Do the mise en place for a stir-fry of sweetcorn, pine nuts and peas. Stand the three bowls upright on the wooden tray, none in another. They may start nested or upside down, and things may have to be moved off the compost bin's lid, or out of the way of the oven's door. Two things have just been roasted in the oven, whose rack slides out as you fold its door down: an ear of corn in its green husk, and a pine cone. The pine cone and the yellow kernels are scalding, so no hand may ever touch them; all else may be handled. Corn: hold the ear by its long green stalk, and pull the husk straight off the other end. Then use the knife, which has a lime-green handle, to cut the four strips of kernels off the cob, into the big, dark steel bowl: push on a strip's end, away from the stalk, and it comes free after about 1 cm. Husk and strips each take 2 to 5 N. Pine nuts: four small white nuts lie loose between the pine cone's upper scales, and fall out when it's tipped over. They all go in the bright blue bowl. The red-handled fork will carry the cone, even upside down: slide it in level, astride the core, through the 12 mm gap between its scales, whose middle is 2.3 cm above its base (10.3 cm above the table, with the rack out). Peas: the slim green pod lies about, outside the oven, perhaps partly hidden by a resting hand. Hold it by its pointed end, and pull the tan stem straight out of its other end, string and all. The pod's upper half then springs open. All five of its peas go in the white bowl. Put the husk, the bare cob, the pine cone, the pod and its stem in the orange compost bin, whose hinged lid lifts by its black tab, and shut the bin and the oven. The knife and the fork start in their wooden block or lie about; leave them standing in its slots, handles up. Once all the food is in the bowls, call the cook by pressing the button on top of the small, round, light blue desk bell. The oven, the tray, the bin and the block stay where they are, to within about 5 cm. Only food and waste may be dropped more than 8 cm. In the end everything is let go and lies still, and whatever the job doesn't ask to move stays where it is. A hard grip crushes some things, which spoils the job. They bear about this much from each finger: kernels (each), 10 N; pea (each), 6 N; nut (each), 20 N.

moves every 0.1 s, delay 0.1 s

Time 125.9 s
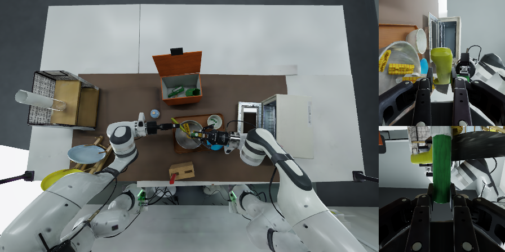C584 R506660255401505514486497401023e597579159 L486670267597521510521402498030e396583169

L497511503
R500497501 L497513504
R500496501 L496515504
R500495501 L496514504
R500496500 L496515504
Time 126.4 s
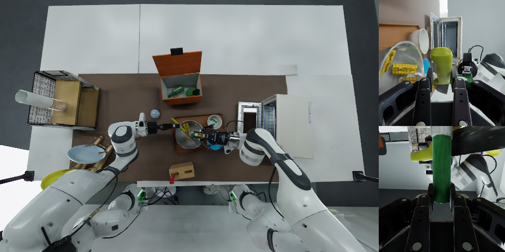C584 R506660255401506514486497401023e597579159 L485674267597521510521402498030e396584171

L497512503
R501502497 L498509503
R501502498 L498508503
R501502498 L499508503
R501502498 L499508503
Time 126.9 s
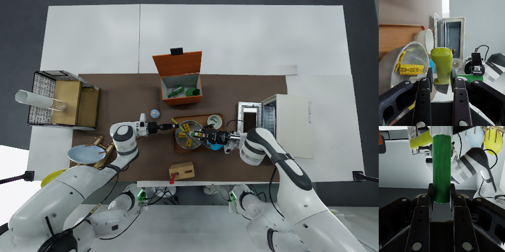C584 R506660256401505514486497401023e597579159 L484678267597521510521402498030e395585174

R501502498 L499506503
R501502498 L499503503
R501502498 L500500503
L500499503
L500498503
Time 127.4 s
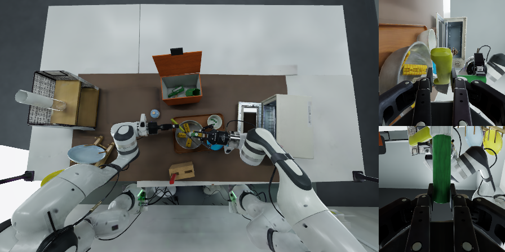C584 R506660255401505514486497401023e597579159 L484680267597521511521402498030e395585176

L500499502
hold
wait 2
R503482500
R506466499
R512442504502501500490
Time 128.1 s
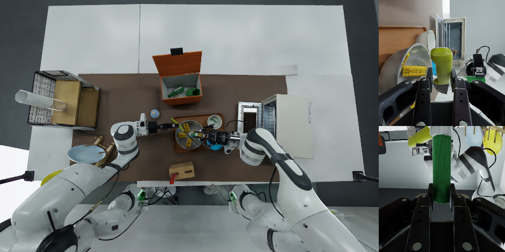C584 R506659255401505514486497401023e598579158 L483680268597521511521402497030e395586176

R518425508502501498490
R525422526505503495490
R531427542508505493490
R529440560510506491490 L485494507
R524453572511507490490 L469487514
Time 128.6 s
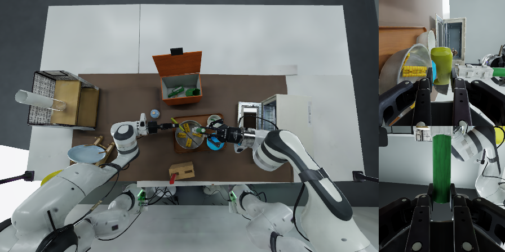C584 R515631263402505517483506402023e605578149 L483680269597520511521402497030e394586176

R511466583511507489490 L450478525
R500475591510506489490 L437469531
R484487597509506488490 L438460532498500500490
R473495600509505488490 L445454530498498502490
R459507598507505489490 L477446511500494508490
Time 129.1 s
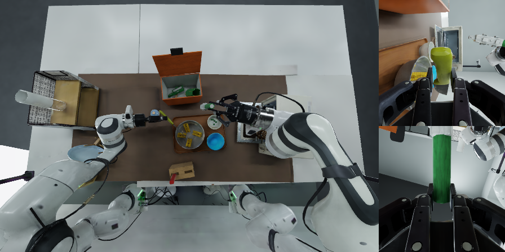C584 R519617287404510526476521405023e600579156 L465672280597520513521402494030e391585175

R447514594506504490490 L506439493502491513490
R439523582504503492490 L533433472504487520490
R434527572503502495490 L548430457506483525490
R444526556501502498490 L552433442507479528490
R454522544 L548438433508477529490
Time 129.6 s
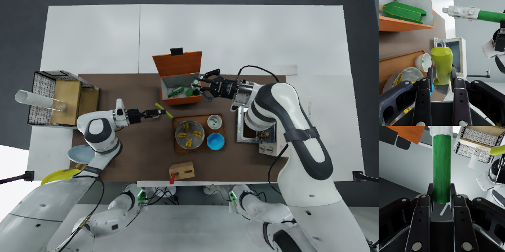C584 R500624314406518530477531408023e586587178 L474646280588538527542409492030e398581153

R471513531500503501490 L540447427508476530490
R484504522500503501490 L532455426508476530490
R491498516500503502490 L525464427508476531490
R494495512499503502490 L509481448506481523490
R494497511499503502490 L505486449507479525490
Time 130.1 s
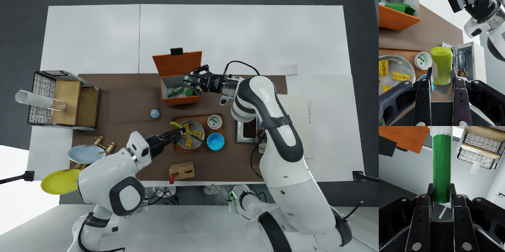C584 R494628319406519530477532408023e581593186 L495626256565559548569428496030e408583119

R494499511499503502532 L500493446508476531490
R494500509499502502533 L504494433507473537490
R494502507499501501532 L502498421508470540490
R496503504500501500525 L497503418510468542490
R498502503500500500512 L486517421510468541490
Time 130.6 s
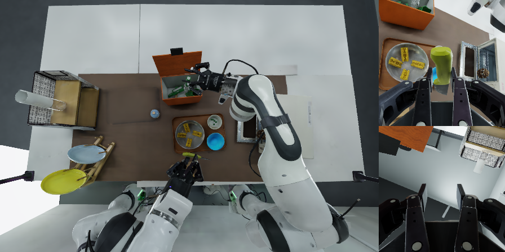C584 R492627321407518532475531408055e580594187 L505618224523574563592463509030e422603092

L479526426509470540490
L475538446508474532490
R502499498 L476544464506478525490
R502499498 L478549489505483516490
R502499498 L479551505504487510490
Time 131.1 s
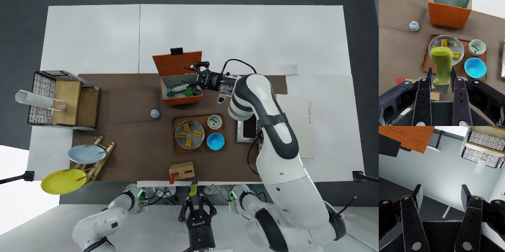C584 R492628322407518532474531408055e579595188 L505626197484571568596495527030e429621080

R502499498 L479539514504490506490
R502499498 L478528517503491504490
R502499498 L479518517504492503490
R502499498 L482514516504492502490
R501499498 L483513515504493502490
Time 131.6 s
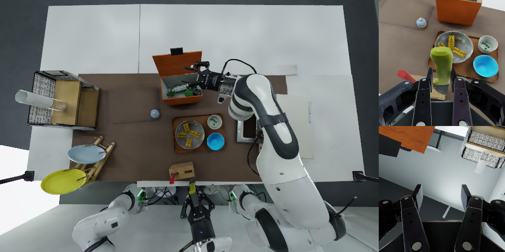C584 R492628322407518532474531408055e579595188 L504634196478570568595500531030e431625078

R501499497 L483513515504493502490
R500499497 L485511514504494503490
R500500497 L490507511504495503490
R501500498 L495503507504497502490
R501500498 L499499502
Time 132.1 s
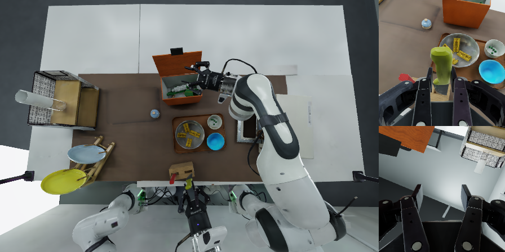C584 R492627322407517532475531408055e579595188 L499638200473568568593501537030e432628078

R501501498 L500498499
R501501498 L501498498
R500502498 L501499498
R500502498 L501499498
R500502498 L501499498
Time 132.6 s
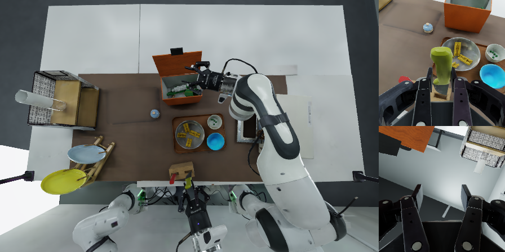C584 R492627322407517532475531408055e580594188 L499638200472566569593500538030e433630078

R500501499 L501499498
L501499498
L501500498
L501501498
L501501498
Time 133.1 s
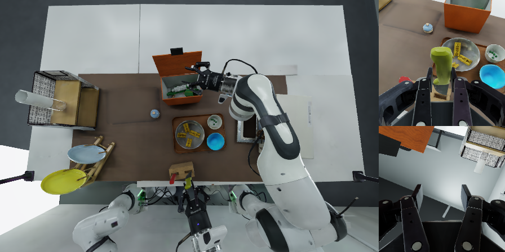C584 R493628322407517532475531408055e580594187 L499637200472566569593500538030e433630078

L501501499
hold
hold
hold
hold
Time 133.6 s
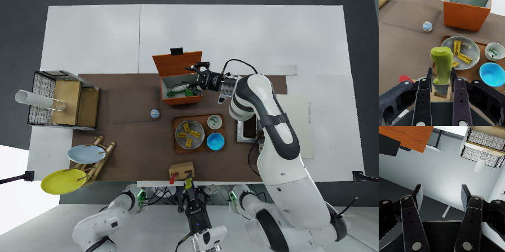C584 R492628321407517532475531408055e580594187 L499638200473567569593500537030e433628078

hold
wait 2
L501500497502500503490
L501500494505500505490
L501501494504500505490
L501501495504499503490
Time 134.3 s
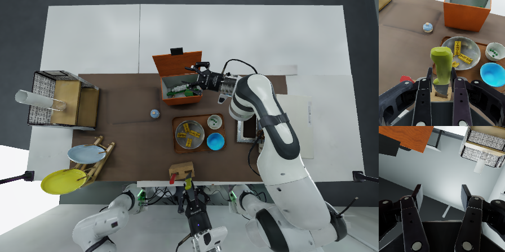C584 R492628321407517532475531408055e580594187 L499637199472566569593502536030e432628078

L500501498503499502490
L499500500502498502490
L498500501502498502490
L498500501502498501490
L498503501
L498506501
L498508501
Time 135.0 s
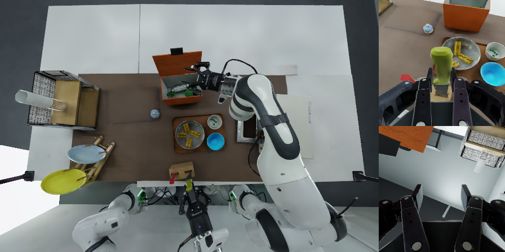C584 R492628321407517532475531408055e580594187 L500638198471565570593503536030e432629077

L498510502
L497511502
L496510503
L496511503
L496512503
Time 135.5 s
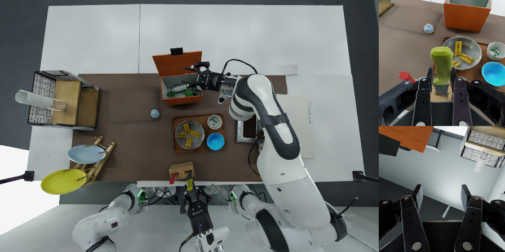C584 R492628321407517532475531408055e580594187 L500640198470564571593504537030e432630077

L497512503
L497513503
L498513503
L498513503
L499513502
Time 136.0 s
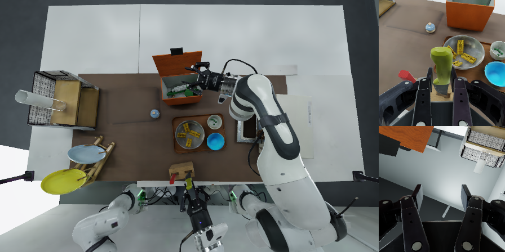C584 R492628321407517531475531408055e580594187 L499643198468563570592505538030e432631076

L500514502
L501514502
L501515502500502497490
L501515502500502497490
L500515501500502497490
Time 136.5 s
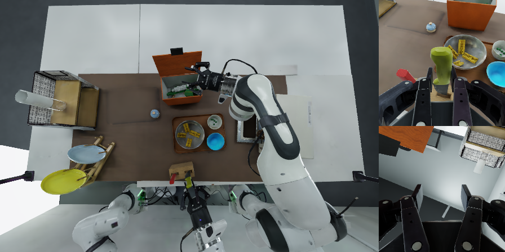C584 R492628321407517531475531408055e580594187 L499646198467563571592506539030e432632076

L500516500500502497490
L500516500500502496490
L500515500500502496490
L500515500499502496490
L500516500499501496490
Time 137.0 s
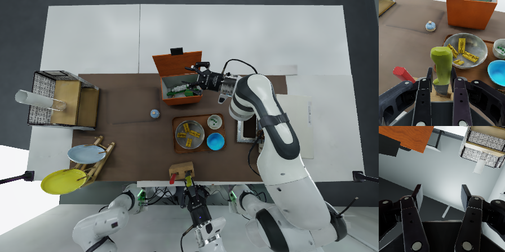C584 R492628321407517532475531408055e580594187 L499649198467562571592506538030e432633075

L501515501499501496490
L501516501499502496490
L501516500500502496490
L501515500500502496490
L500515500500502497490
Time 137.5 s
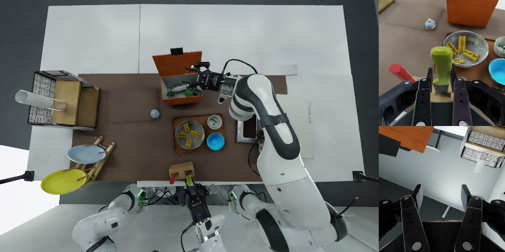C584 R492628321407517532475531408055e580594187 L499653199467563571592506538030e432634075

L500516500500502497490
L500515500500501496490
L500515500500501496490e495505495
L500515500500501496490e494505495
L500515500499502496490
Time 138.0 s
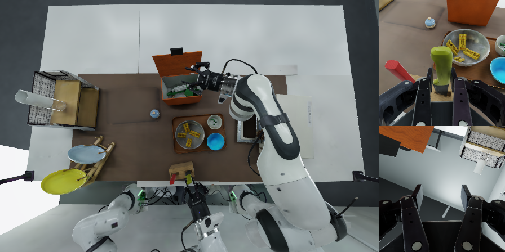C584 R492628321407517532475531408055e580594187 L499656199466562571592506539030e432635075

L500515500499502497490
L500516500499502497490
L500515500499502496490
L500516500499502496490
L500516500499501496490
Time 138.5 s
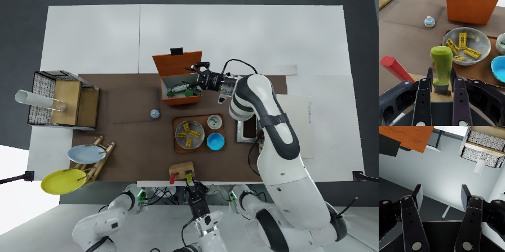C584 R492628321407517532475531408055e580594187 L499659199466562571592506538030e432635074

L500516500499501496490
L500516500499501496490
L500516500499502496490
L500515500499502496490
L500515500499502496490
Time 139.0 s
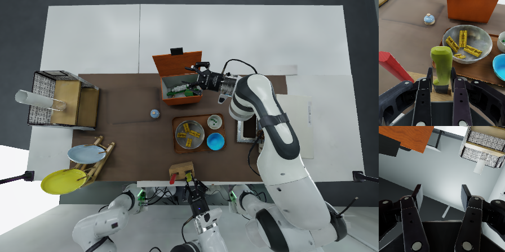C584 R492628321407517532475531408055e580594187 L499662199466562571592506538030e432636074

L500515500499501496490
L500515500499501496490
L500515499499501496490
L500515500499502496490e494504495
L500514500500502496490e494504495
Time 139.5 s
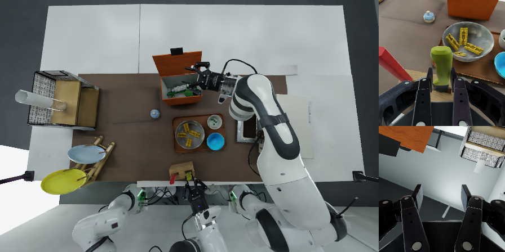C584 R492628321407517532475531408055e580594187 L499666199466562571592506539030e431636074

L500512499499502496490
L500510499499501496490
L500508499499501496516
L500507499499501497516
L500507499499502497516
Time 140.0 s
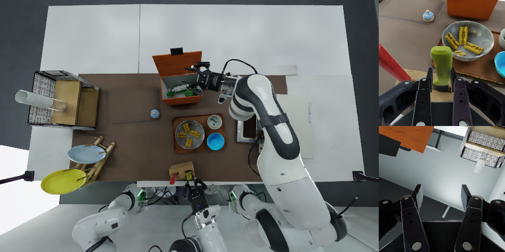C584 R492628321407517532475531408055e580594187 L499667199467562571592505538033e431637073

L500507499499502497512
L500507499498501497500
L499505499
L499503499
hold
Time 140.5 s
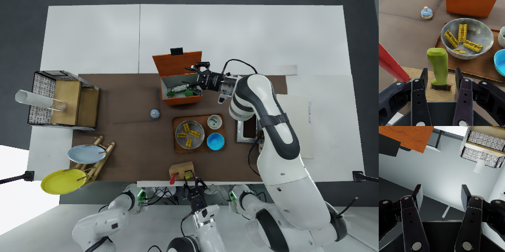C584 R492628321407517532475531408055e580594187 L499669199469564571593503538045e430637073

hold
hold
hold
hold
hold
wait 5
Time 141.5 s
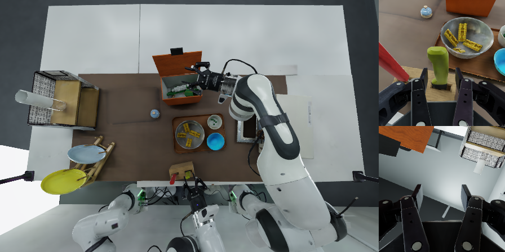C584 R492628321407517532475531408055e580594187 L499669199469564571593503537045e430637073

hold
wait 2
R514499493504499493500 L503490494
R528499487508497486500 L506482487
R549496477513495478500 L509476480
R566493467517492472500 L511473475500499500500
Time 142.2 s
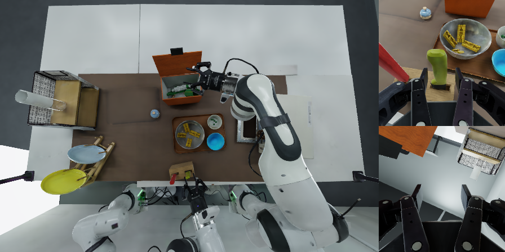C584 R496629321408525531480538410055e581593186 L500666198470564571593502537045e430637073

R574492458518490470500 L518476473500496497500
R576493452517488470500 L524479474501493494500
R563497454513488476500 L542496480501485484494
R551501459509489481500 L558512486501478475494
R531505469505492489500 L570530502499471468494
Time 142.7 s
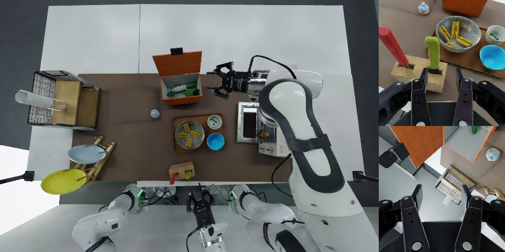C584 R520625313420551530508560421055e589585175 L510661188474567569591493541043e431636074

R516508478501495495500 L576541516498466465500
R507509484499496498500 L572547532497463465500
R504509487498497499500 L566547541497462465500
R503507488 L556545550496461466500
R503505489 L550541555496460466500
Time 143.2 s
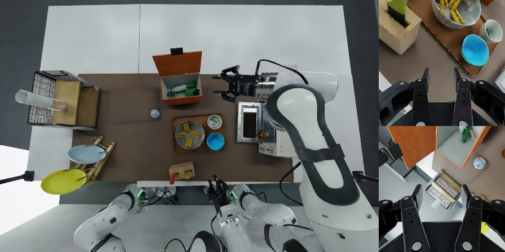C584 R525625309422556529517562423055e592583171 L534678195482580558558461572039e449640087

R504504491 L540538563495461467500
R503501492 L532535569494461467500
R502499494 L522526562495467473500
R499498496 L516519553496473478500
R498498498 L514506529497482485500
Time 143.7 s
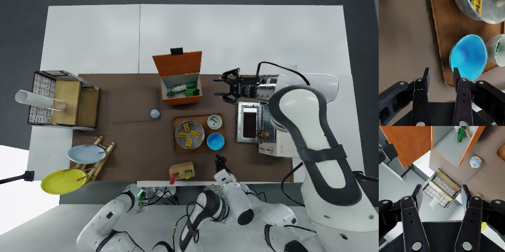C584 R527626306422556526518561423055e593583171 L544696222491589545501455589039e464645106

R498500500 L514498511499489490500e504489515
L513492498500493493500
R500501502 L513491493500495495500
R500501503 L511490493499496495500
R500500503 L509490495499496496500
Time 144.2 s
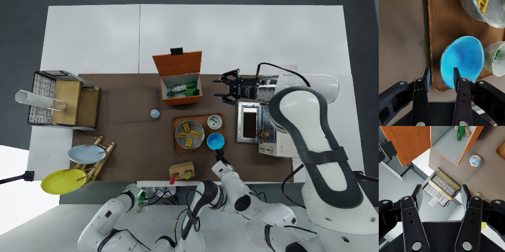C584 R526626306422556526518561423055e593582170 L545698226492589544493455589039e466645111

R500500503 L506490496499497496500
R500500503 L503492497499498498500
R500500503 L501494498
R500500502 L499498499
R500500502
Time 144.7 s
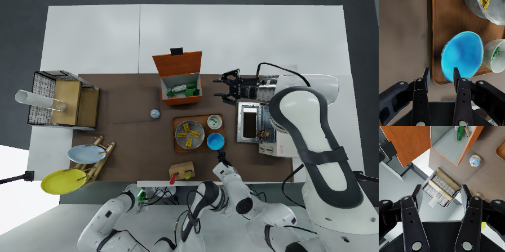C584 R526626306422556526518561423055e593582170 L547695225495590544489456589039e466643111

R500500502 L499501501
R500500502 L499501502
L499501502
L499500502
L499500502
L499500502
L499500502
L499500502
L499500502
L499500502
L499500502
L499500502
L499500502
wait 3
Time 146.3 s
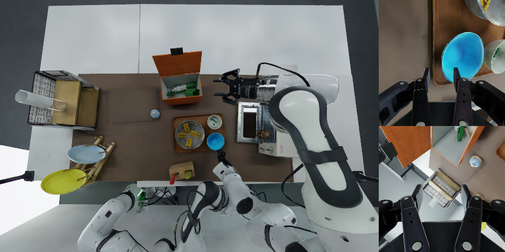C584 R526626306422556527518561423055e593582170 L547696225494590543489456589039e465642112

hold
hold
hold
hold
hold
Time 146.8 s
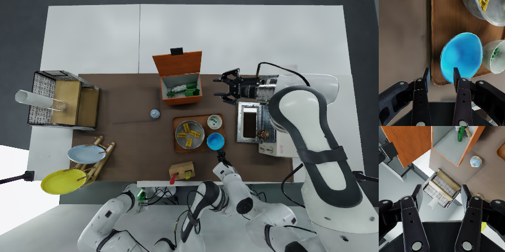C584 R526626306422556527518561423055e593583170 L547695225494590544489456589039e466643112

hold
L499513505
L498526511
L498533515
L499537517
L501531513
L502525509498501497500
L504515503497501497500e501498504
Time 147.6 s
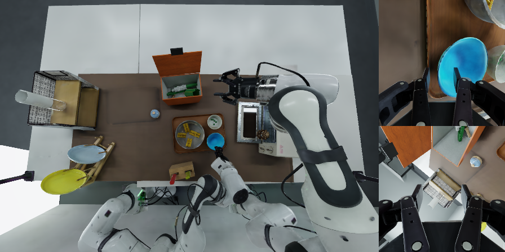C584 R526626306422556527518561423055e593583170 L545705230491589545489454588039e467646114

L505509499497502497500e500494503
L506506497497502497500
L505504496497502497500
L505504495497501497500
L504504495496501497500
